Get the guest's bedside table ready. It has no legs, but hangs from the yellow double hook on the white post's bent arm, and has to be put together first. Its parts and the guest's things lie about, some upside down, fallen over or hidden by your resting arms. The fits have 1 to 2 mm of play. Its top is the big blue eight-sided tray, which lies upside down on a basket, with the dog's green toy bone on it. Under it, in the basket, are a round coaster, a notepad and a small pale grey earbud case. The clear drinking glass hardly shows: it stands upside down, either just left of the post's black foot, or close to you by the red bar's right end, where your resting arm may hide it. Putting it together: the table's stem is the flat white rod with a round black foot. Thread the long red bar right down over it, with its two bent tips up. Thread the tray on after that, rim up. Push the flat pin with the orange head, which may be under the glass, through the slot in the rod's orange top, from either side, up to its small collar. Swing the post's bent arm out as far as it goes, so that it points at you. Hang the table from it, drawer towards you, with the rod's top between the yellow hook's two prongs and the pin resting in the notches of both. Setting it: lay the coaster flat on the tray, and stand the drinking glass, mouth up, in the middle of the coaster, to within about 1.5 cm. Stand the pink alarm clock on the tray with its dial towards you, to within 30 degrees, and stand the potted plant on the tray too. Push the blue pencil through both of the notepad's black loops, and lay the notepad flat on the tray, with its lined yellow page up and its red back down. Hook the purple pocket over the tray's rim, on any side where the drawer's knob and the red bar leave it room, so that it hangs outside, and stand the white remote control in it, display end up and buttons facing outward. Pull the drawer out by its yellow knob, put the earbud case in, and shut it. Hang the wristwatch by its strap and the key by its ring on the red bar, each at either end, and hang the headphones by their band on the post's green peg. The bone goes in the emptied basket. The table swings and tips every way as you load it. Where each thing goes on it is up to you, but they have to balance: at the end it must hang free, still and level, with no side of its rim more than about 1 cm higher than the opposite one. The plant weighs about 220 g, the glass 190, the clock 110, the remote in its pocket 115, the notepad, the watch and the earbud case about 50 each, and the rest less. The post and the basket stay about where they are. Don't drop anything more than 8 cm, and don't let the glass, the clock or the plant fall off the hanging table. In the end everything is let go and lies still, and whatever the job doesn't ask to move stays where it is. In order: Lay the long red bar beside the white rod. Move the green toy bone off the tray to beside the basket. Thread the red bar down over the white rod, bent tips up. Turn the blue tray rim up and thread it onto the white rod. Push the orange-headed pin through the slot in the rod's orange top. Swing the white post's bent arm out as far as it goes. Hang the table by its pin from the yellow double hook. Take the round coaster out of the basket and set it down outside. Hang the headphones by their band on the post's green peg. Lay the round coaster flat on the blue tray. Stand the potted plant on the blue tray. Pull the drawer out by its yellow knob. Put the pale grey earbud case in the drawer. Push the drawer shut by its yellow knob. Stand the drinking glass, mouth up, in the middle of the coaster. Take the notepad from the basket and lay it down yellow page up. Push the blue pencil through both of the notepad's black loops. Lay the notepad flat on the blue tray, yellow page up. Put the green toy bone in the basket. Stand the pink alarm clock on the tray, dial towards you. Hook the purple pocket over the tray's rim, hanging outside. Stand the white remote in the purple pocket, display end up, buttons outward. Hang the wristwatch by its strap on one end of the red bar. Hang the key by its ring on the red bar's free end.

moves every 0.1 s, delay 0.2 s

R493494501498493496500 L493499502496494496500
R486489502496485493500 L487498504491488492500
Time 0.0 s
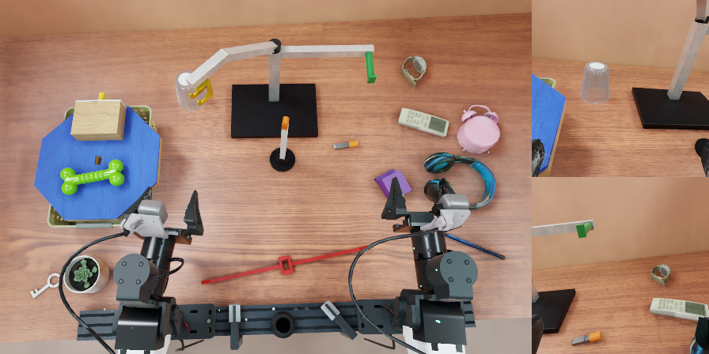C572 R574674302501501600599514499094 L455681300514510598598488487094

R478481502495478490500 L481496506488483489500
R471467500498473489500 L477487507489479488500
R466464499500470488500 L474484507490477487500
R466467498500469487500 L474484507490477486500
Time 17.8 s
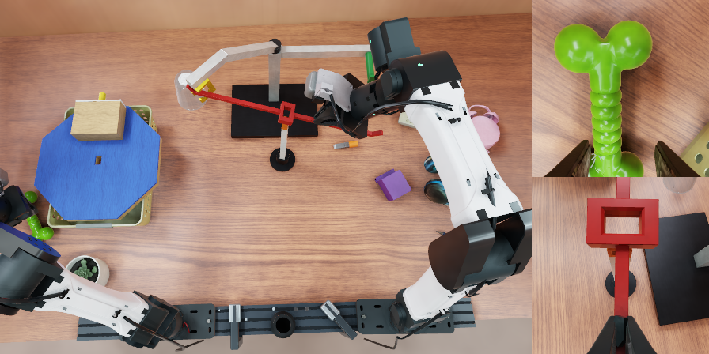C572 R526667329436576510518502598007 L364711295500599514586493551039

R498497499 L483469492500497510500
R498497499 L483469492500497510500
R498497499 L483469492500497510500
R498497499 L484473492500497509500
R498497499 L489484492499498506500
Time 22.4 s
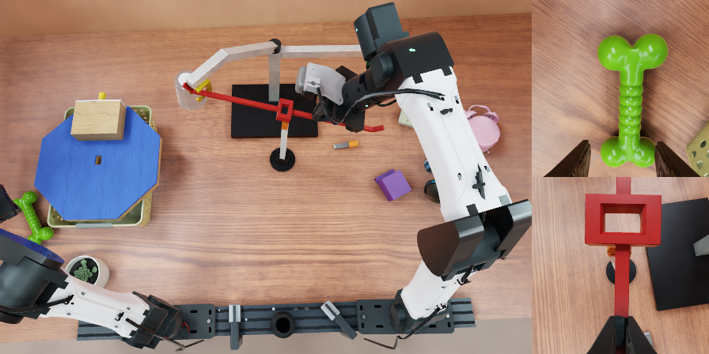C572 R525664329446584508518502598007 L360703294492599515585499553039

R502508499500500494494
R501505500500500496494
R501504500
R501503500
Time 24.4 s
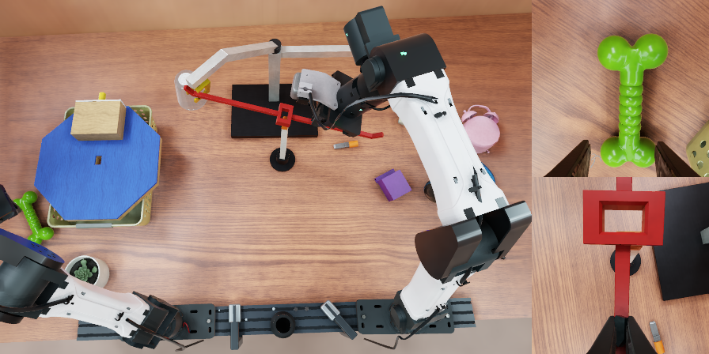C572 R525665327454589507520502598007 L360703294492599515585499553039

R489485491503498504494
R489485488502498505494
R489487488501497506494
R488488488501496506494
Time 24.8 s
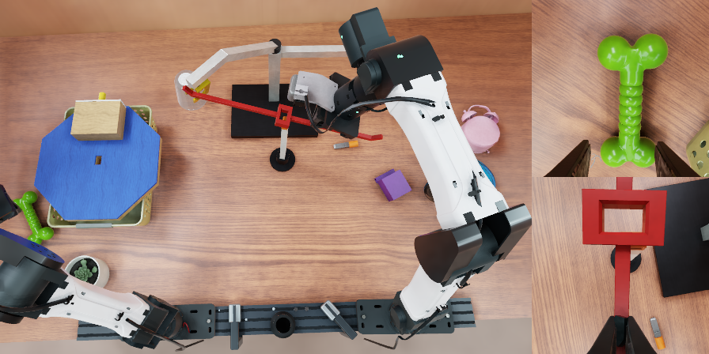C572 R524664326457590509522501598007 L360703294492599514585499553039

R487488487502495506494
R487488487502495506494
R486488486502495506494
R485489485502494506494
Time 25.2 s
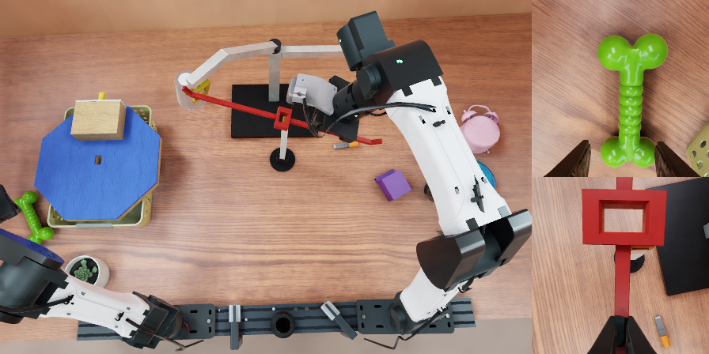C572 R524664324457590509523501597007 L360703294492599514585499553039

R485489486501493506494
R486489488501493506494
R486490489501492507494
R486490489501492507494
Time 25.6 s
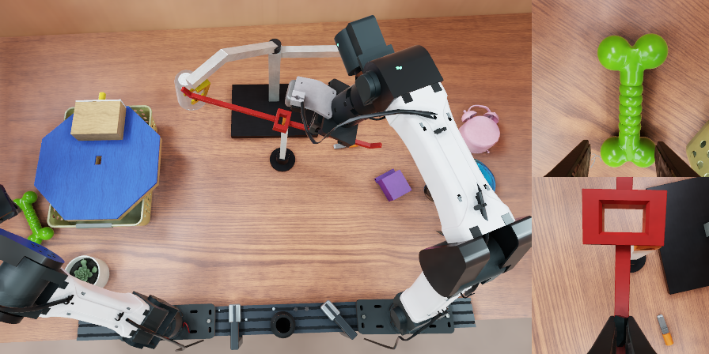C572 R523664323458590510525501597007 L360703294492599514585499553039

R487490489501493507494
R487490490501493507494
R487490491501493507494
R488491492501493506494
R489491492501493506494
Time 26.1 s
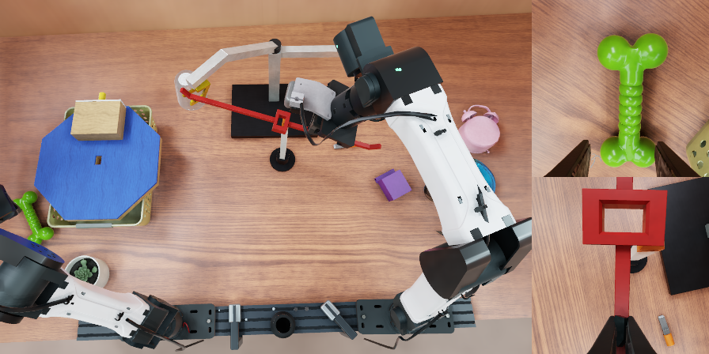C572 R523664322457590510525500597007 L360703294492599514585499553039

R489492493501494506494
R490492494500494506494
R491493494500494506494
R491493494500495506494
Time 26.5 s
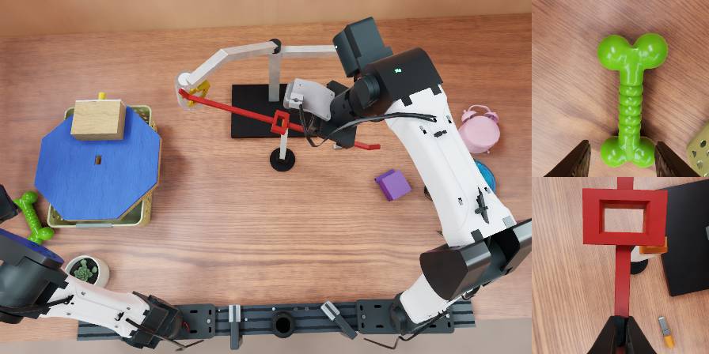C572 R523663322457590510523500597007 L360703294492599514585499553039

R493492496500495506494
R495492498500495506494
R496491500500495506494
R497490502501495507494
R498488504501495508494
R499486505501495509494
R499487506501496507494
R504491511501502504494
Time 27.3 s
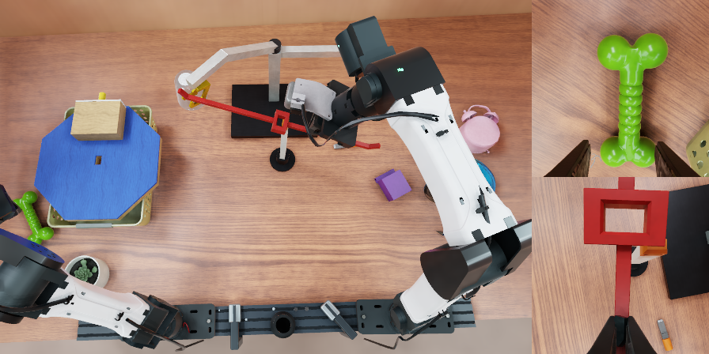C572 R521662320452588506516502599007 L360703294492599514585499553039

R509496515500508500494
R512499516499510498494
R513500516499511498494
R513500516499511498494
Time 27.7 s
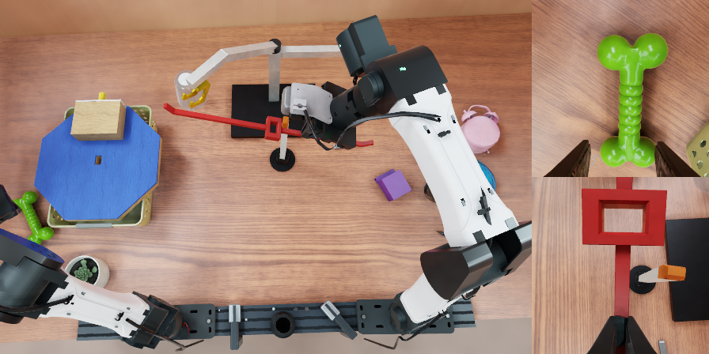C572 R519660319447585504508500600007 L360703294492599514585499553039

R512502514498511497494
R511502513498510497494
R509504510498508497494
R506504505498505498494
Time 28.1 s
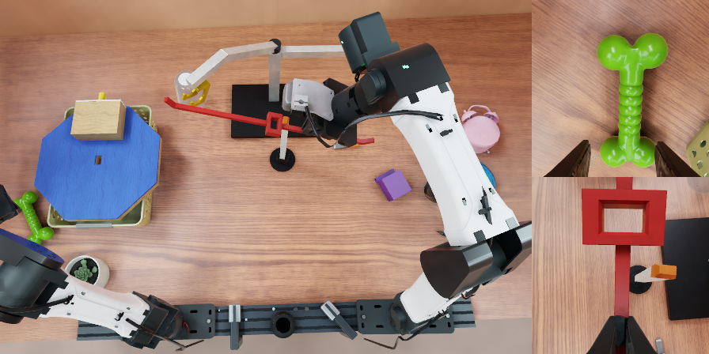C572 R520659321447585507513500599007 L360703294492599514585499553039

R503502502
hold
hold
hold
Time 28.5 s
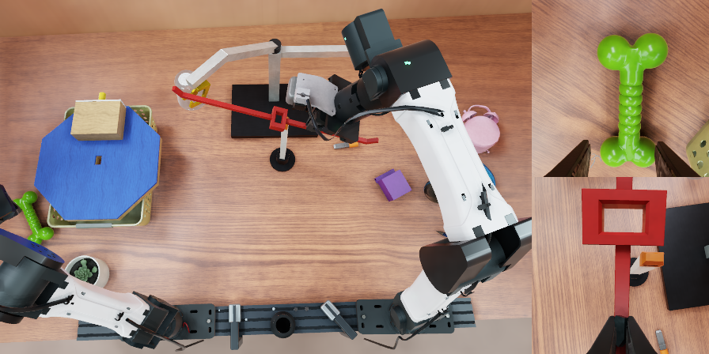C572 R522660323449586508518501598007 L360703294492599514585499553039

hold
R498500488
R495500476
R495510465500500498494
R495515460501499496494
R496512467500499496494
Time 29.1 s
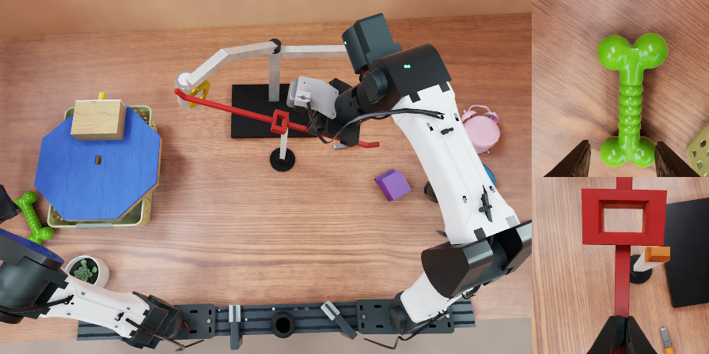C572 R522662319450586508519502598007 L360703294492599514585499553039

R501522477499500494494
R504534485499500492494
R505543484498500489494
R504532486499499491494
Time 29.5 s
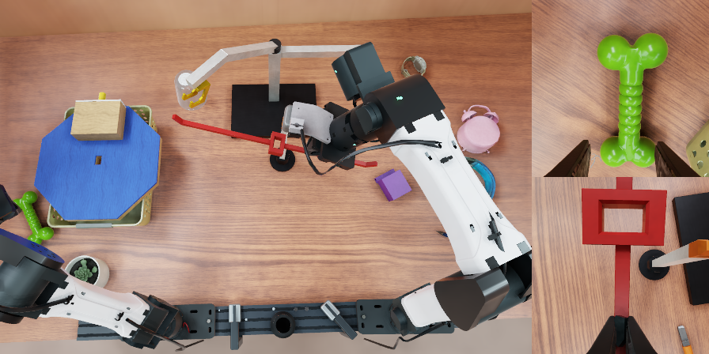C572 R521667312454588507518502598007 L360703294492599514585499553039

R504531488500499492494
R504534489501499493494
R504542487500499492494
R504532487500499494494
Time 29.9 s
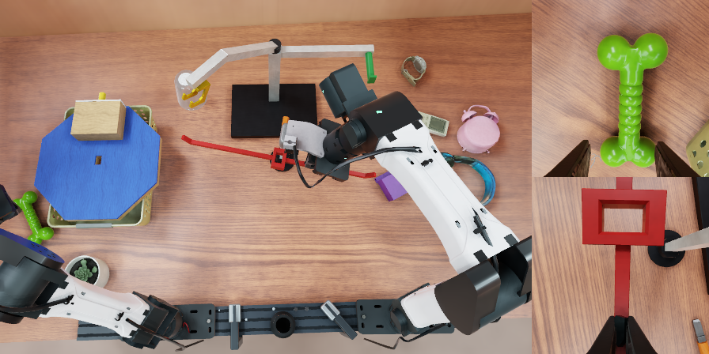C572 R522681310463593505519502598007 L360703294492599514585499553039

R503531489500499496494
R502535491501499497494
R502543489500499497494
R502535487499499497494
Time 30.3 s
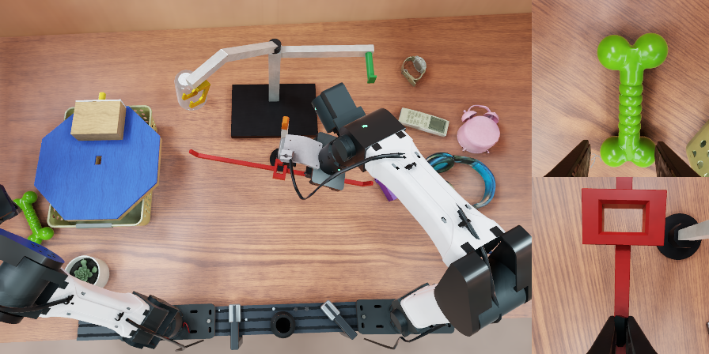C572 R523692309467594506519501598007 L360703294492599514585499553039

R501536488498499497494
R500541490498499498494
R501548489497498497494
R502542487496498497494
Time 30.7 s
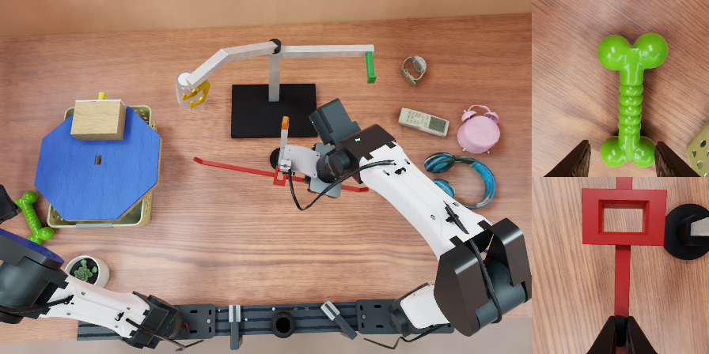C572 R523702310467594508520498598007 L360703294492599514585499553039

R502535487497498497494
R500529488
R501528488498498498494
R501526488498498498494
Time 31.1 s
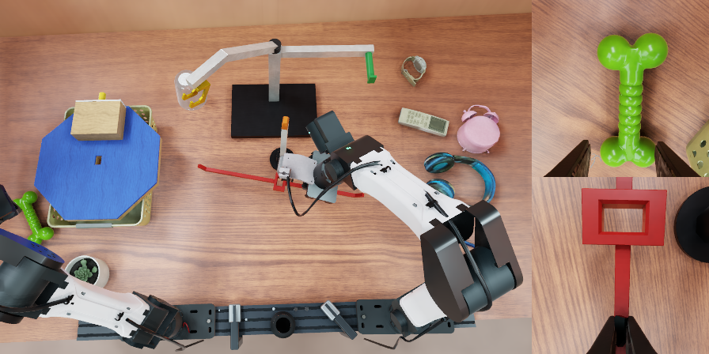C572 R523712309469595507520499598007 L360703294492599514585499553039

R502522488498498498494
R501518488498498498494
R501516488
R501517488
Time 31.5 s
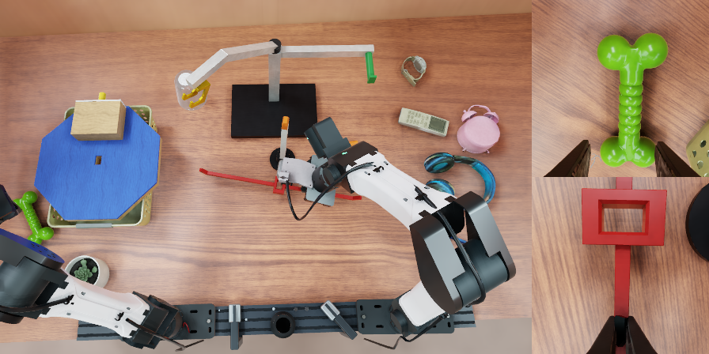C572 R524717309469595506519500598007 L360703294492599514585499553039

R501517488
R501518488498498498494
R501515488
R501512487
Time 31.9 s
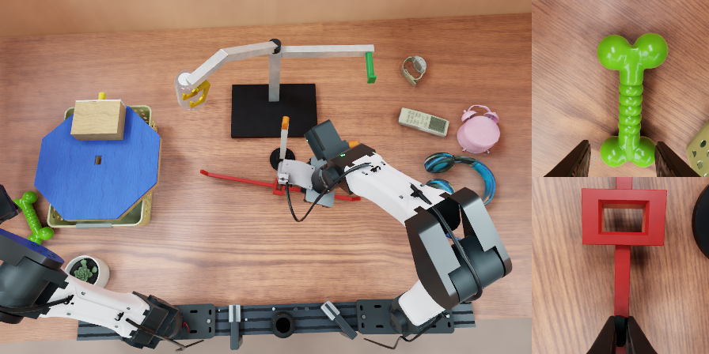C572 R523720309469595507519499598007 L360703294492599514585499553039

R501510488
R501509488
R501509488
R501509488
R501506491
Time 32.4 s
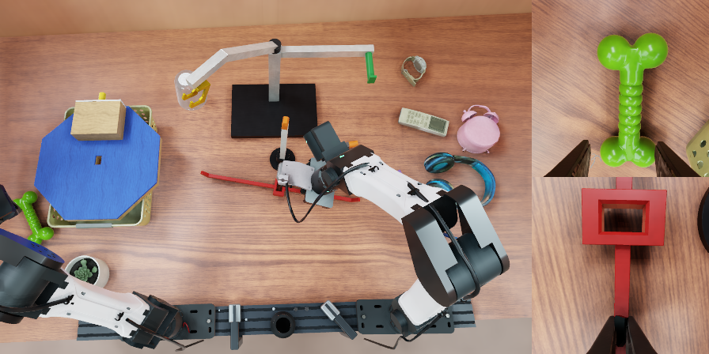C572 R524722308469595506519500598007 L360703294492599514585499553039

R500503496
R500502497
R501502497
R501501498
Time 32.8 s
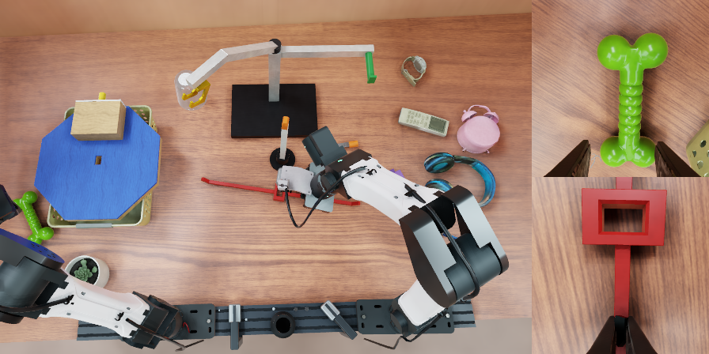C572 R524723307471595505518500598007 L360703294492599514585499553039

R501501498
R500500499
R500499500
R499499500500500500528
R499499500500500500528
R499499500500500500518
hold
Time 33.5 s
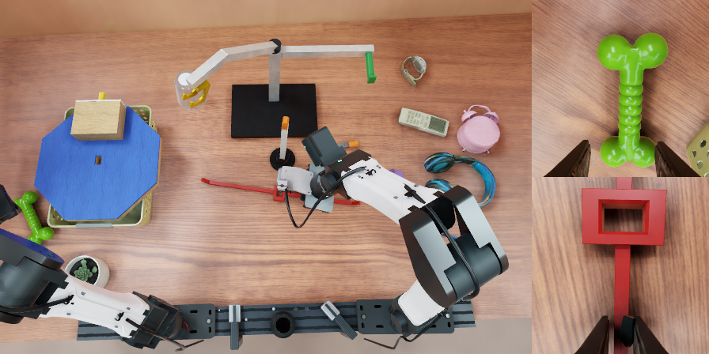C572 R524723306471595505518500598034 L360703294492599514585499553039

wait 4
R500496501501500507500
R500494501502500513500
R499492499503499519500
R500492498503499522500
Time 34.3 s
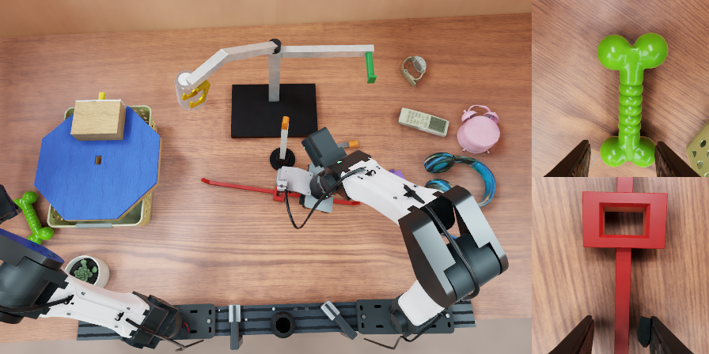C572 R523723307467594507518500598034 L360703294492599514585499553039

R499491498503498523500
R499491498503497523500
R499490497503497523500
R498490497503497524500
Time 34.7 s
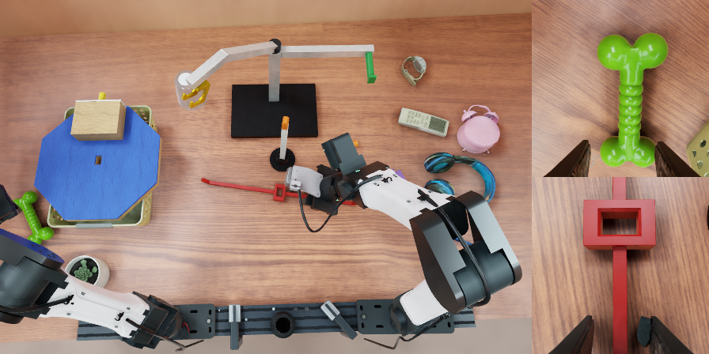C572 R523723307447584511520500598034 L360703294492599514585499553039

R498490496502497517500
R497490496501497511500
R497492497501497507500
R499493500502498505500
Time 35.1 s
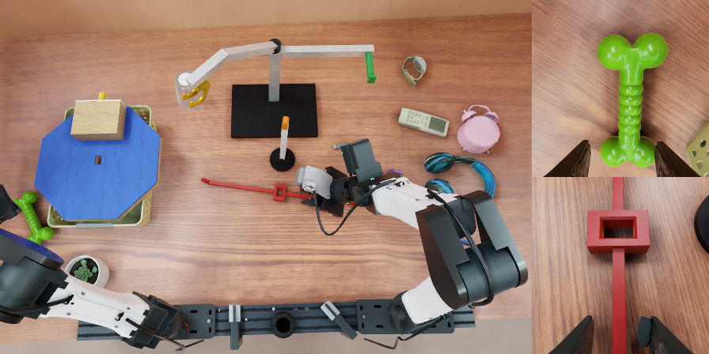C572 R523722306434575512520502598034 L360703294492599514585499553039

R500494501502498504500
R501494502502498503500
R500495502502499503500
R499496501
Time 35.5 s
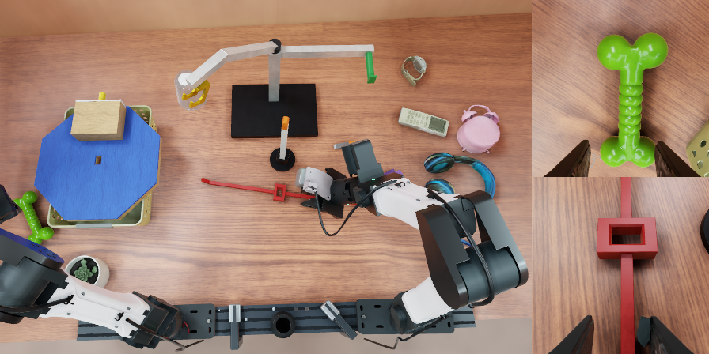C572 R523721306432572511519503598034 L360703294492599514585499553039

R500497501
R500498500
R500498501
hold
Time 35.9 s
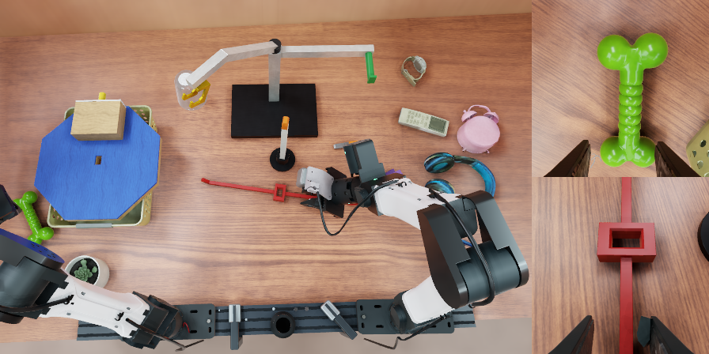C572 R523721306431571511518502598034 L360703294492599514585499553039

hold
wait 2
R501504501
R502508502
R502508501
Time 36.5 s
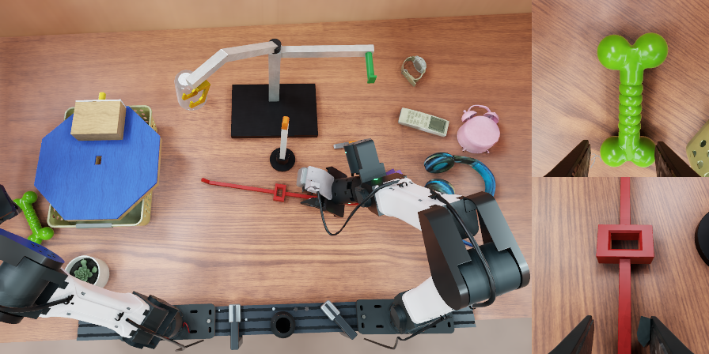C572 R523720306430571512518501598034 L360703294492599514585499553039

R502509499
R502510497497500499466
R502509498497500499466
R502509498497500499490
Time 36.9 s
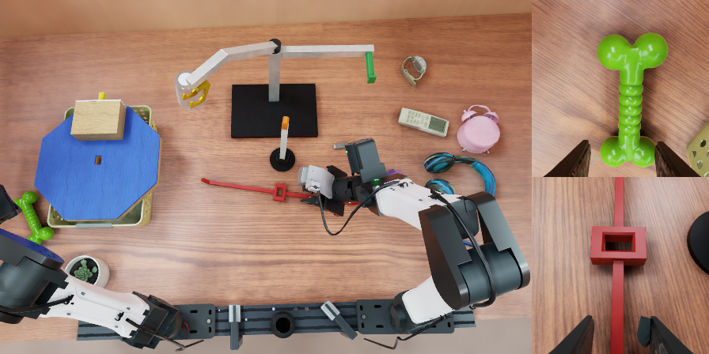C572 R523720307430570513518500598011 L360703294492599514585499553039

R502509498
R501508498
R501508498
R501507498499500497500
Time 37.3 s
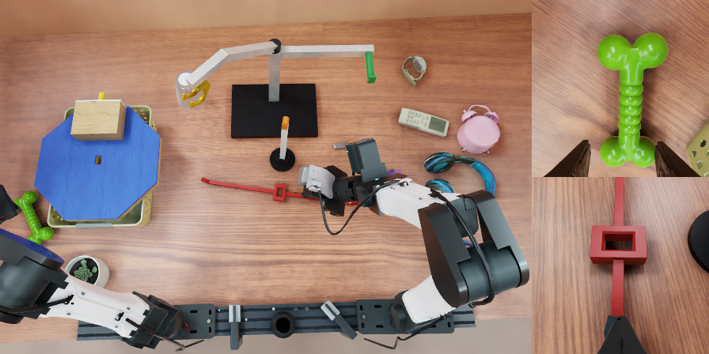C572 R523720307429569513518501598000 L360703294492599514585499553039

R502507498499500497500
R502500498499500497500
R502493499499500497500
R501481500499500497500
R501470502
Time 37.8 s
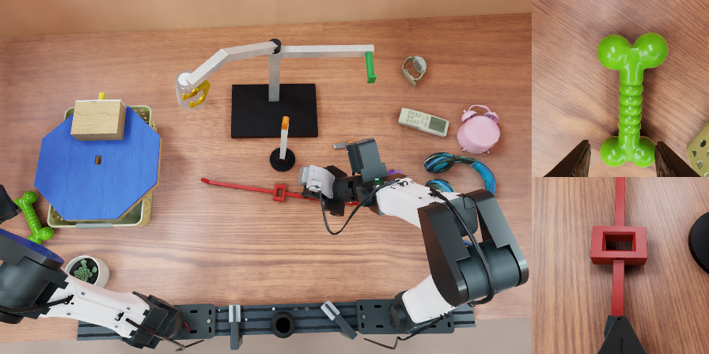C572 R523720307429569511518502598000 L360703294492599514585499553039

R500448513505499499500
R499429523509498500500
R500419528511497501500
R501417528511497502500
